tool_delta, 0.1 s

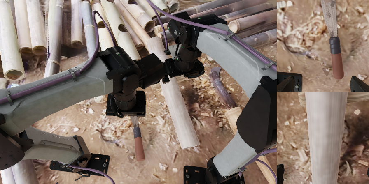R 141 534 390, -4 99 12, 97 1 26, 90. L -31 528 252, 0 100 9, 100 0 -2, 59. Camera 705, 1 85 53, 100 -1 0

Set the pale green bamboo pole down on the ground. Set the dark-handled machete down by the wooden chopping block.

R496497531500498502500 L465532540501490484499
